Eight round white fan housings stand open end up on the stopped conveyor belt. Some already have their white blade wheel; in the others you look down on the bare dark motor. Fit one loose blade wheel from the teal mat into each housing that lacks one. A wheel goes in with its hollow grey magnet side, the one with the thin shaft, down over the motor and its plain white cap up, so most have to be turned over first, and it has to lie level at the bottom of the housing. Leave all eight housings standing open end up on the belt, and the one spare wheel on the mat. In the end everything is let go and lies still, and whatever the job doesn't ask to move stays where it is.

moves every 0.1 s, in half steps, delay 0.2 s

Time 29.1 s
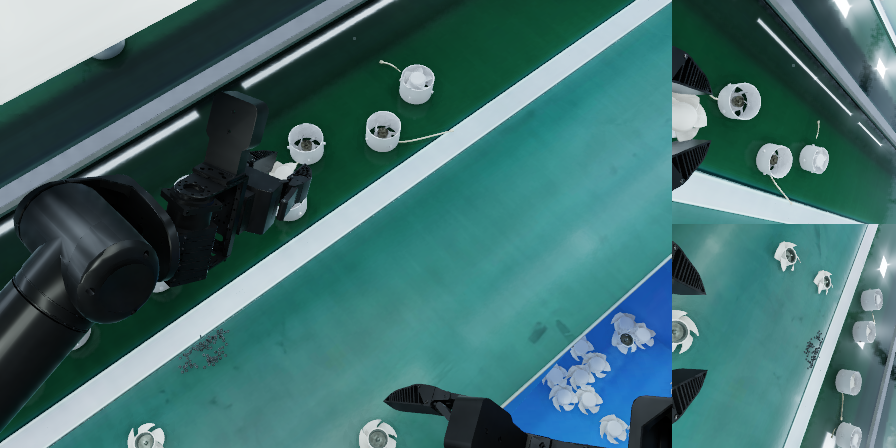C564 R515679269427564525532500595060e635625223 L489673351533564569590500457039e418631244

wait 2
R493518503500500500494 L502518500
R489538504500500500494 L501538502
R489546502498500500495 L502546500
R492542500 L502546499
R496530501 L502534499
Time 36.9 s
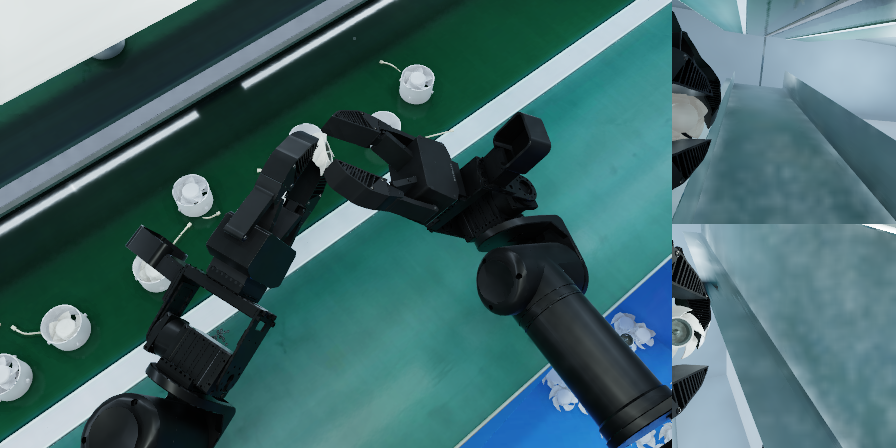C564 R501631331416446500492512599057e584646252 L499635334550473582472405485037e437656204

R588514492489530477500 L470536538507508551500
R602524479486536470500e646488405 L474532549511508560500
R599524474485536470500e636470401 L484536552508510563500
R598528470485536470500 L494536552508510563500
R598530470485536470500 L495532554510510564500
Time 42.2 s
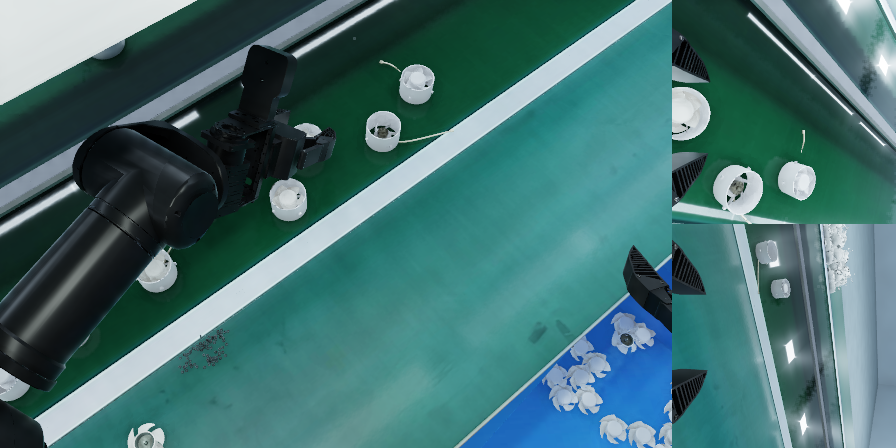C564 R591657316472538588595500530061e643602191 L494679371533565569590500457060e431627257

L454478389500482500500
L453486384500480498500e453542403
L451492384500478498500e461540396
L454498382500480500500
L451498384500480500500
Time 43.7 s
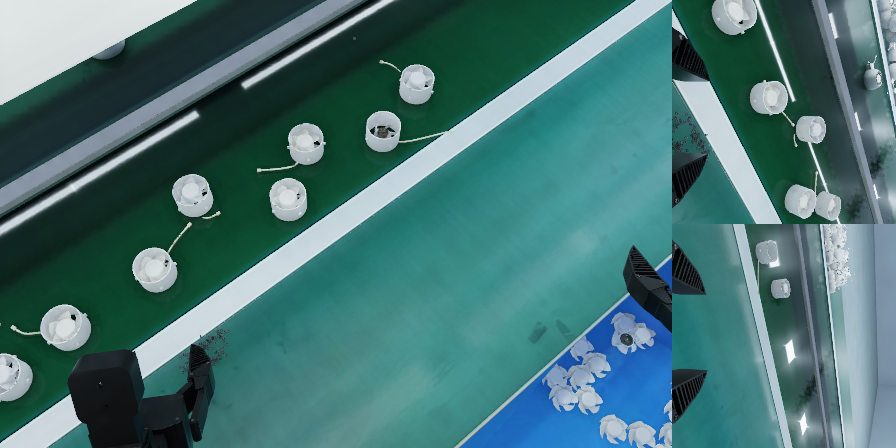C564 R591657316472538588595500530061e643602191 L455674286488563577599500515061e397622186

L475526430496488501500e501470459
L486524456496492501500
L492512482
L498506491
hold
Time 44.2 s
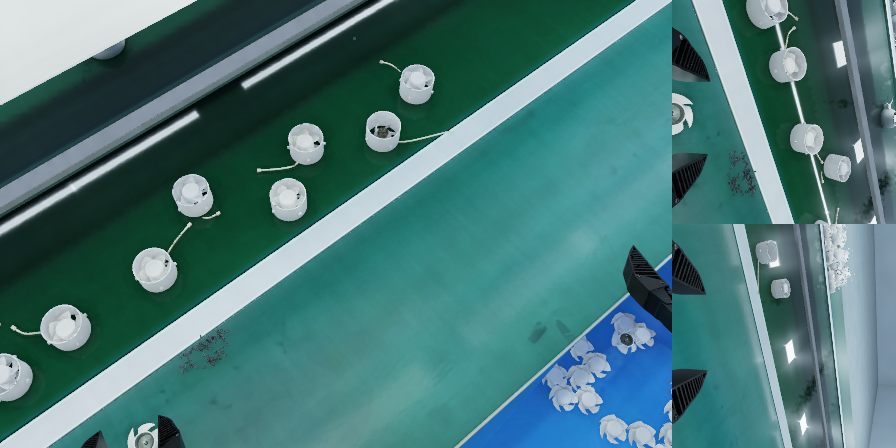C564 R591657316472538588595500530061e643602191 L448679270480564574597500526061e395612176

hold
L497522505500500500494
L495542511500500500494
L494546509500500500495
L496540507
L497530503
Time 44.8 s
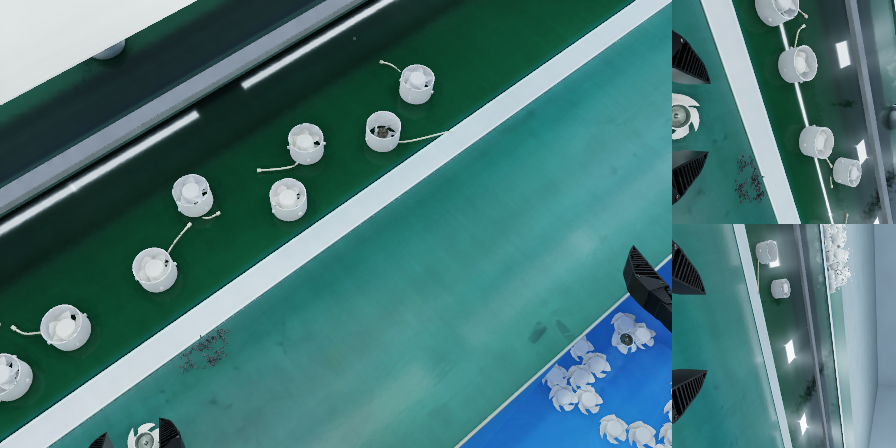C564 R591657316472538588595500530061e643602191 L448684270480564574597500526056e397615174

L498520501
L500512502500500500494
L500506500500500500494
L500502500500500500488
L500502500500500500488
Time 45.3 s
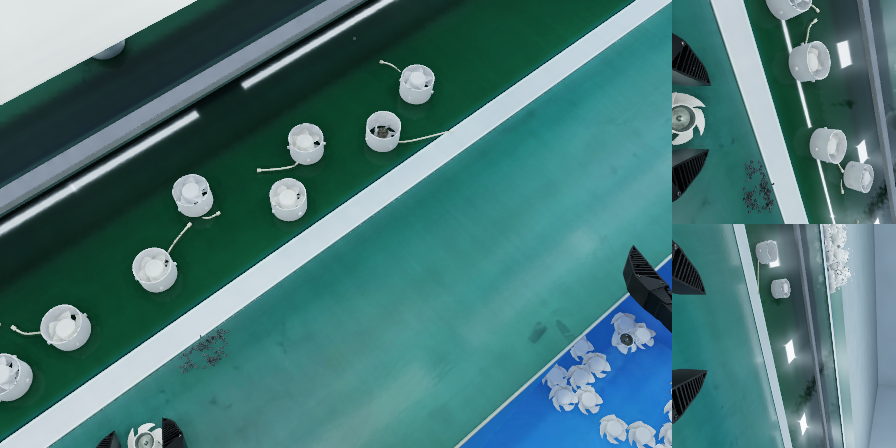C564 R591657316472538588595500530061e643602191 L447690271480564574596500526052e399619173

L500502500500500500488
L500500500500500500488
L500500500500500500488
L500500500500500502488
L500500500500500502494
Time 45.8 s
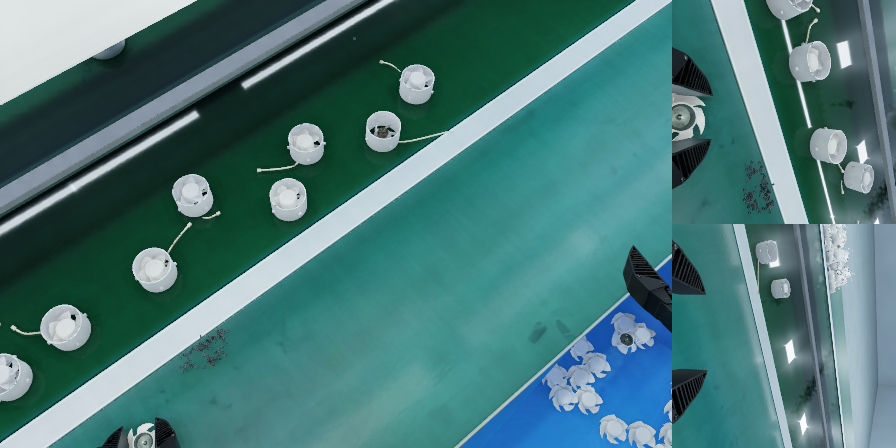C564 R591657316472538588595500530061e643602191 L447690271480564574596500527036e400619173

L500500500500500500494
L500500498500500500494
L500500500500500500504
R486496505498498510500 L505482505
R473492508496498518500 L508462508
R451484517492496533500 L522438530512516491500
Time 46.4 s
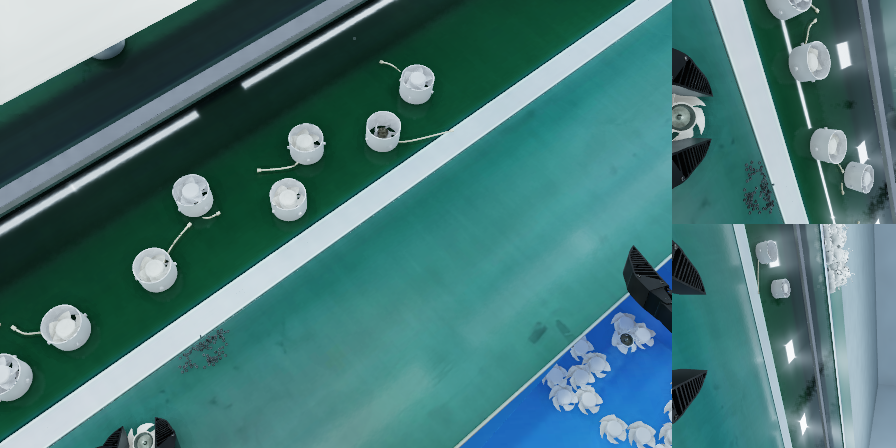C564 R591657316472538588595502530061e643602192 L448690271479565573596501527036e399618174

R431480521489494547500 L533428545525530483500
R426476528490492551500 L538430550527534480500
R421478529487492555500 L543434553528536478500
R421478529487492555500e491546545 L544438558530536478500
R419476528487492555500e483560539 L544442558529536480500
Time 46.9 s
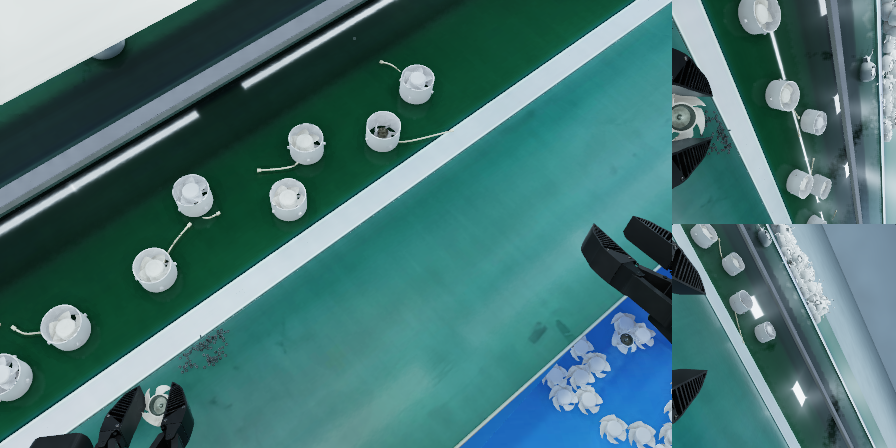C564 R575653321454532583586541532061e644606199 L456673281505552585599484505036e392609180

R421476531487494556500 L543444561529536480500
R421474531489494555500 L544440566532536479500e515544495
R419476530489494557500 L546442566530534476500e529570492
R419476530487492556500 L546446568530534476500
R419476528487492556500 L549446571532534477500
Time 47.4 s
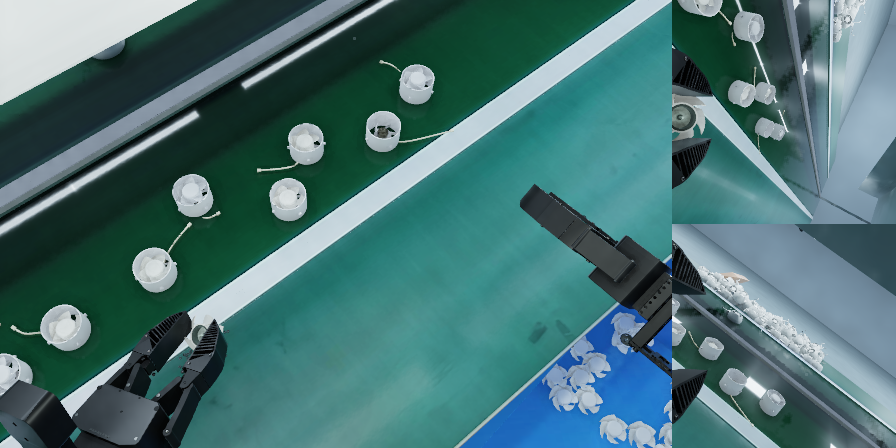C564 R554648327437513577551582528061e638622210 L471658295545523586587467463036e392611185

R419474528489494555500e424584527 L549448571530534478500
R420476524487494555500 L551448570530534478500
R423474523487494556500 L553446572532534477500
R430476518489494549500 L557452571530534476500
R436482512490494543500 L557454571530534476500
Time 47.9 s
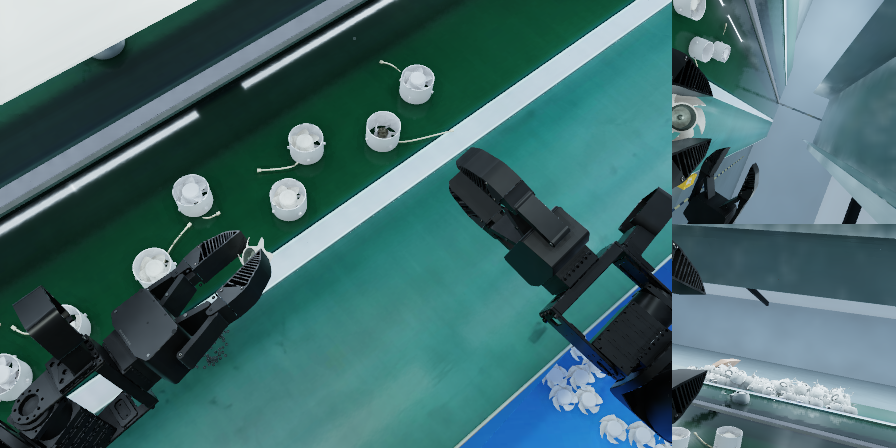C564 R533641333432487572500599517061e620642216 L485644311573487567560466428036e405634195

R457486508493496531500 L560456568530534476500
R470492503495498519500 L560460568528534478500
R489494504500500508500 L558468559525530481500
R496498501 L556476552523526483500
L543490535515518487500
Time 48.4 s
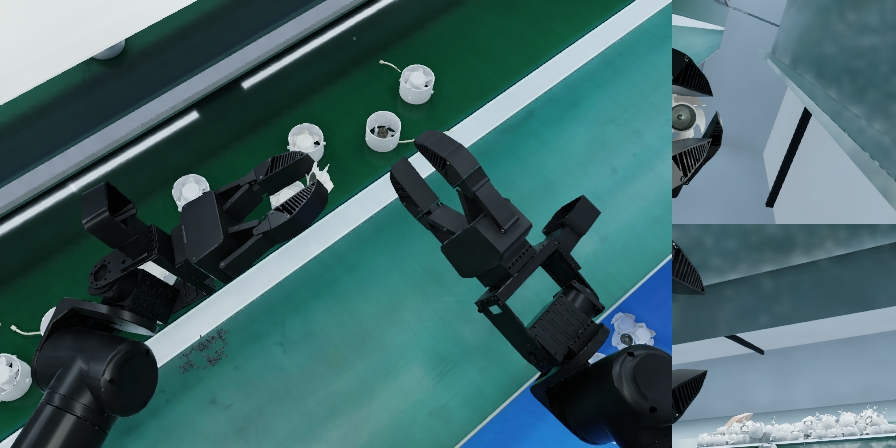C564 R521638335435473571471595510061e607650220 L501633326584456532525479405036e427648224

L527498523508510492500
L510504511
L503502505
hold
hold
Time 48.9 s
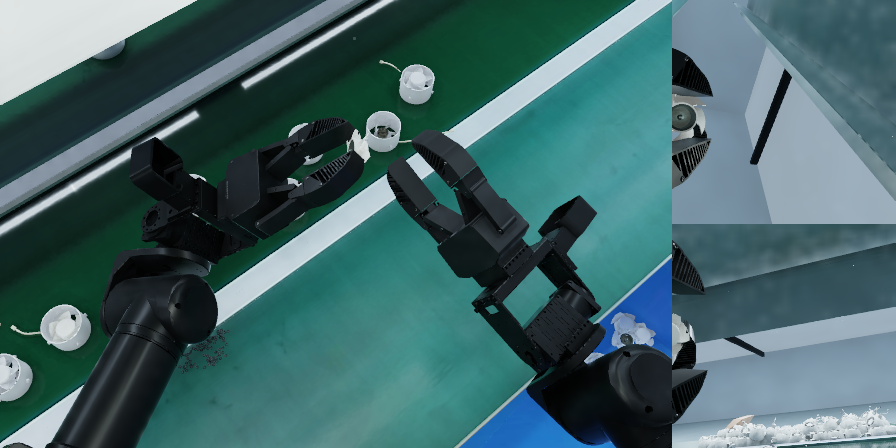C564 R520638335436472571470595510061e606650220 L510631332583446516511488401036e443647241

hold
R482496500500500500494
R463494500500500500494
R455492498498498501494
R457490498
R469490499
R476492496
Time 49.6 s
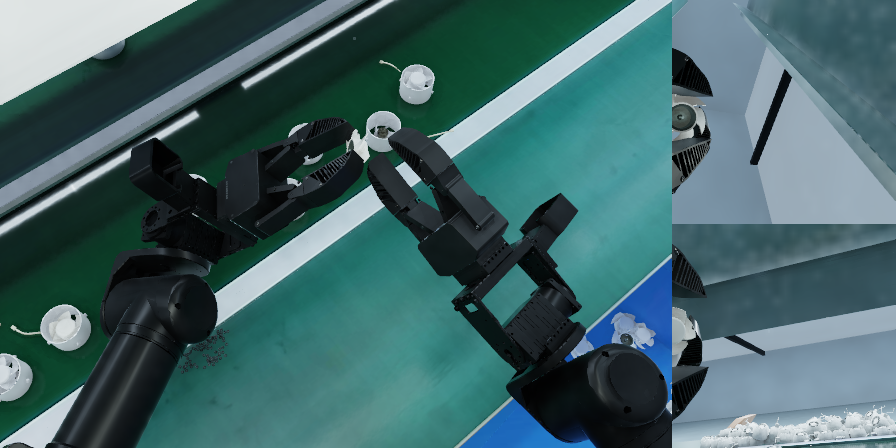C564 R514637336435473571470595509055e603652221 L509631332583446517512488401036e443647241

R488494499
R492496498
R496498499500500500494
R496498499500500500494
R496498499500500500488
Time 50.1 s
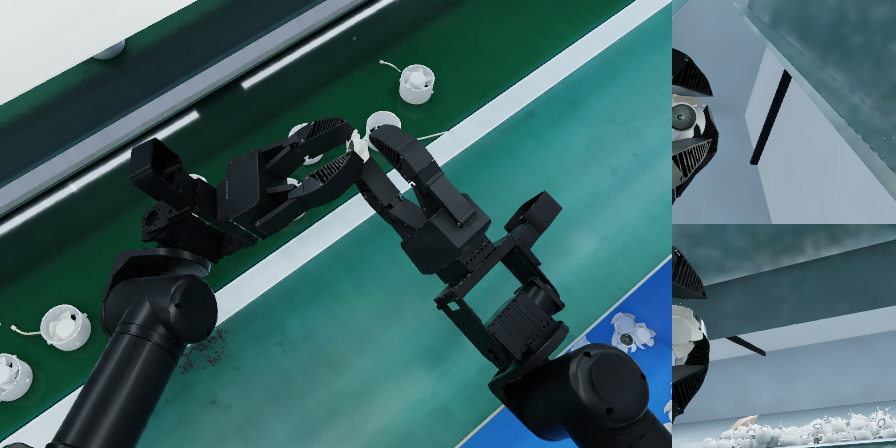C564 R510636335435473571470595509054e600653222 L509631332583446517512488401036e443647241

R498498500500500500488
R498498500500500500488
R498500500500500500488
R498500500500500500488
R498500500500500500488
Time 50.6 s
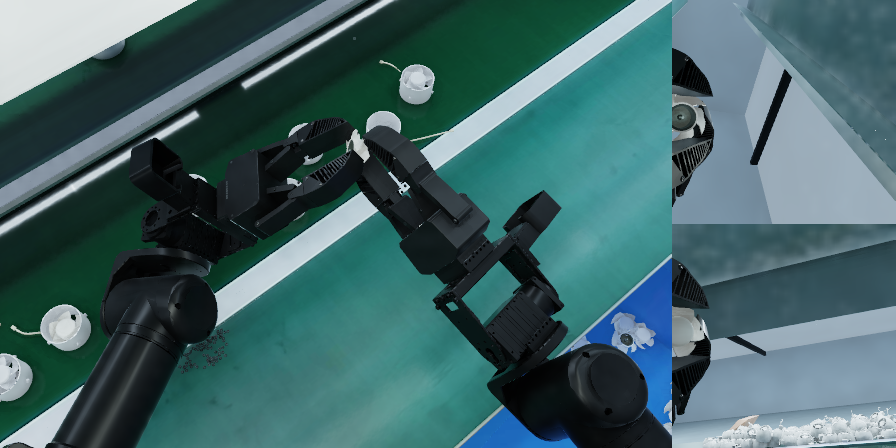C564 R510635335435473571470595509039e600653222 L509631332583446517512488401036e443647241

R498498500500500500494
R498498500500500500494 L500500500500500500526
R500500500500500500494 L500500500500500500526
R517508508500500500504 L481498495500500500520
R533518516 L461496493500500500508
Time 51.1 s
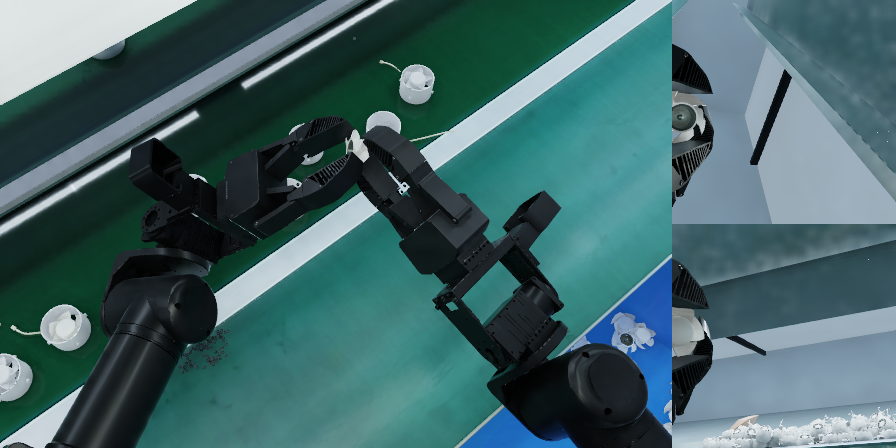C564 R510635335435473571471595509038e601653223 L509631332583446517512488401047e441647240

R538530531505498477500 L429504485491484510535
R532534540513494454500 L411510477485470521534
R529530552518494443500 L402522463481464526525
R522534556517494438500 L408524456480462526510
R512534554516492440500 L407530451479464528500
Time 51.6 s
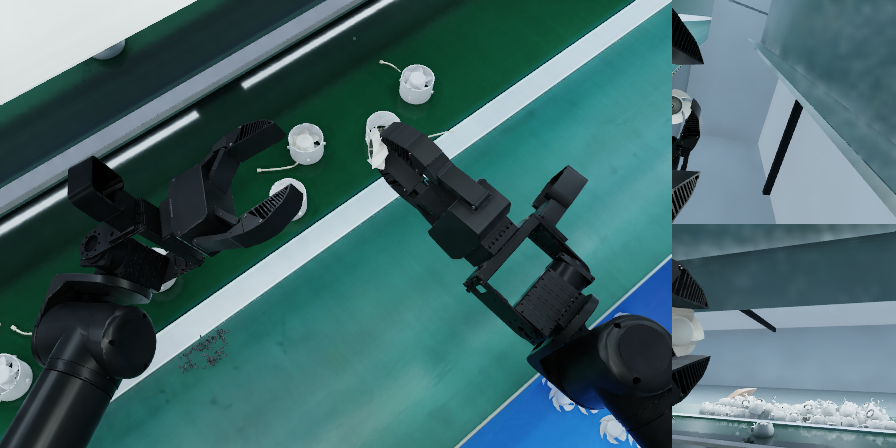C564 R516642342428484567492599515038e607648229 L493632329584457533528482406089e426646227

R510534556516490440500e509466568 L409530452479464528500
R507536557516490440500e499466567 L408530454479462528500
R507534559518492441500 L409534452478462526500
R503534556518492441500 L409536452478464526500
R501534556516492440500 L411538452477464527500
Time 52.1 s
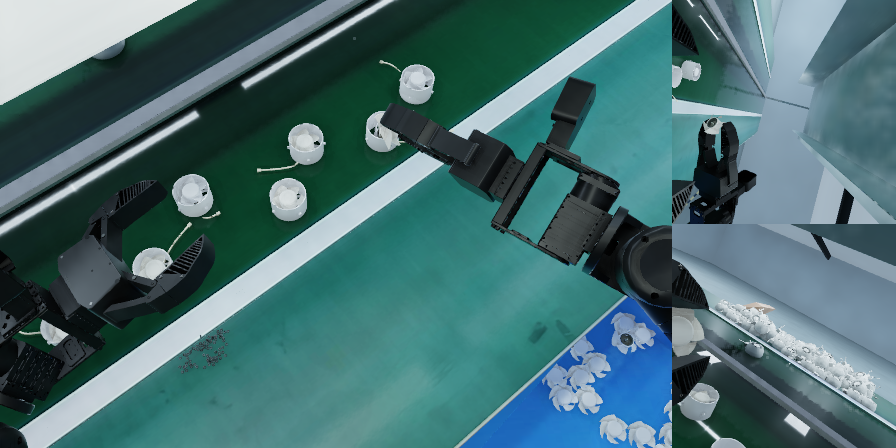C564 R519653356423518561544584531038e612638247 L468640320571487569565477428095e401630199

R501536556516492440500 L411538452477462527500e455378456
R497534555516490440500 L415540451477464527500e479406450
R496538552516490440500 L411540450477464527500
R494536552516490440500 L409538452477462527500
R494536542514492448500e444476546 L413526459480464524500
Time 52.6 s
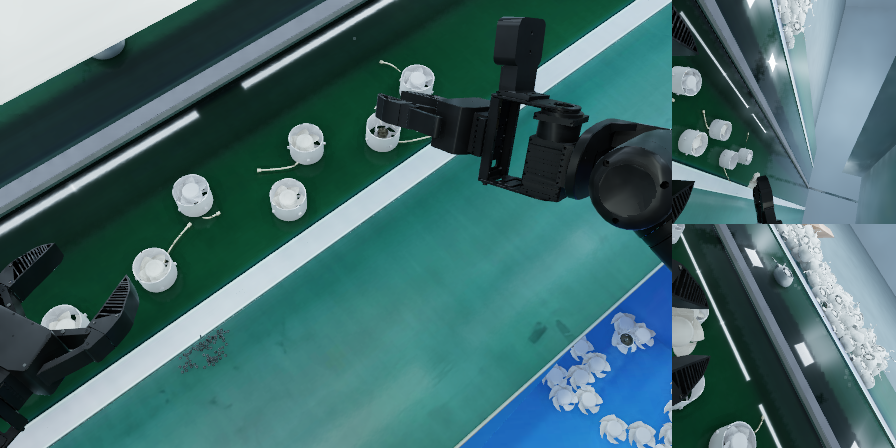C564 R520664370438549561578542546038e606628264 L443650309542518589591486460095e389604184

R494532536513494454500e446482537 L425518468483470521500
R495528519507496469500 L447510479490480514500
R495518511505496481500 L466504486494488509500e514502477
R501512504502498490500 L483502492497494505500
R496504499 L496494501
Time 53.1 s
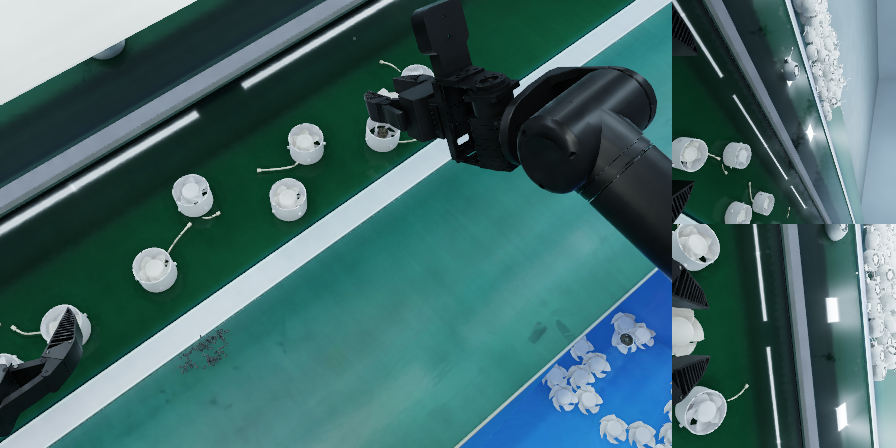C564 R520672379457563564584502554038e595622274 L424657301513537592599499486095e394600169

L500494502
hold
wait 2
R496518499
R496538499
R497548495
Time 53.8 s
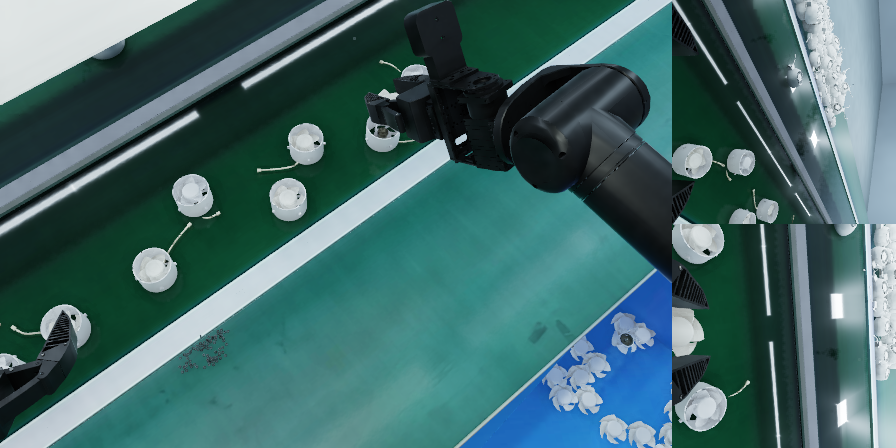C564 R520673380459564565584500554038e594621275 L423657301511538592599500488095e395601168

R499548496
R499534498
R499528498
R500516498
R501510496
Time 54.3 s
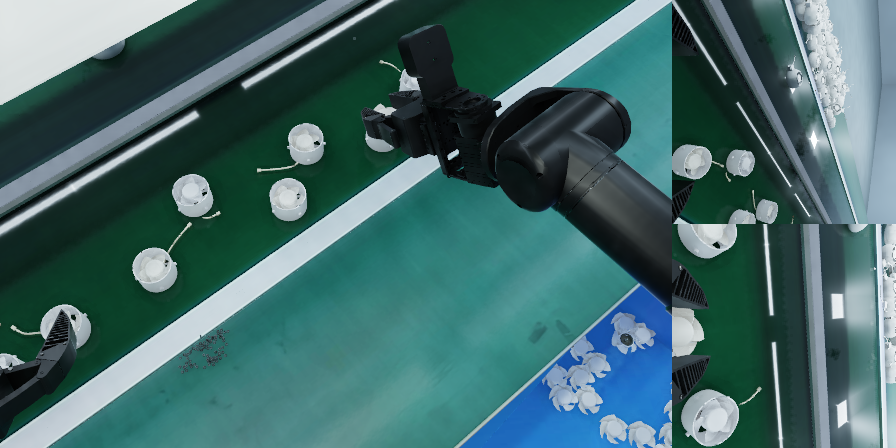C564 R519682380459564565584500554038e592624274 L423656301511538592599500488095e395601168

R500506498498500500519
R500506498498500500519
R500504498500500500514
R500502500500500500506
hold
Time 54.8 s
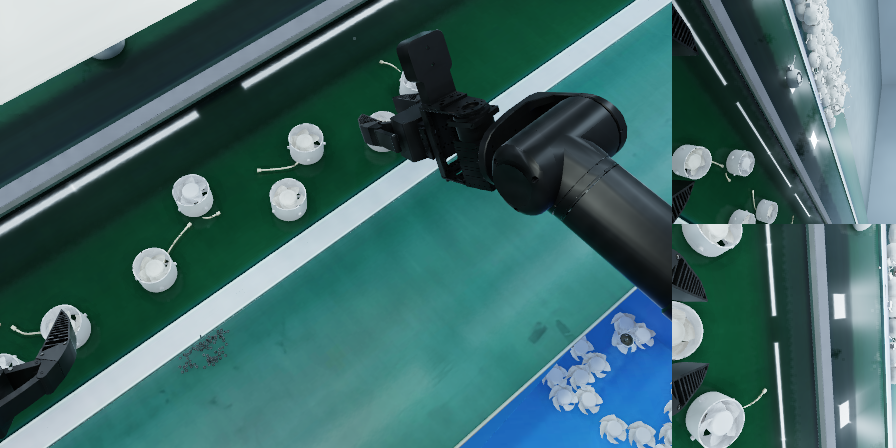C564 R519684380459565564584500554053e591624274 L423656301511538592599500488095e395601168

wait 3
R501482496500500500505
R503462495500500500505
R527432480509502506537
R550414462516502510534
R572438437518500510525
